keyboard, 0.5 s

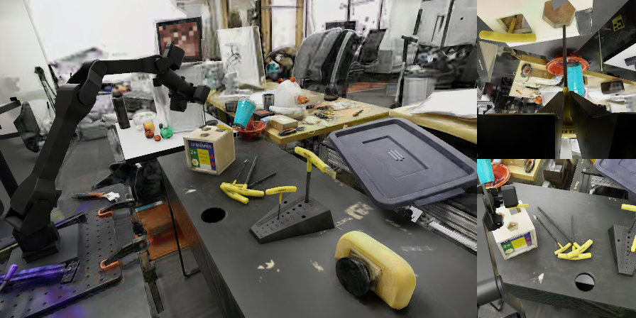R -157 217 980, 50 65 57, -76 1 65, 4. Camera 464, -3 43 90, 100 8 0

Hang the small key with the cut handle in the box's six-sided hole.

> d6 f58 w7 k2 j3 x4
